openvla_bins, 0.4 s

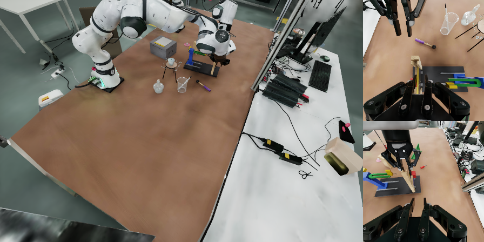R 272 -410 1161, 19 5 98, 90 38 -20, 30. L 271 -513 1269, -21 81 54, -93 -33 13, 27. Camera 876, 7 -58 -81

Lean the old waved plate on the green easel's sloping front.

128 128 128 128 128 128 86 128 129 128 128 128 128 80
